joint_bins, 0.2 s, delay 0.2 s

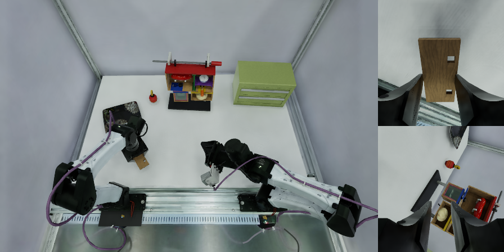R joints 55 49 32 -14 -9 -97, 182 -49 186, 36 79 -50, 16 48 86, 31. L joints -19 73 46 -56 -13 -53, 195 253 67, 20 16 -97, 58 -81 -1, 47. Camera -174 2 951, 51 1 -86, 1 -100 -1

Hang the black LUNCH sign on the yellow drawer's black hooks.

128 132 128 130 128 128 114 122 123 127 134 134 147 5
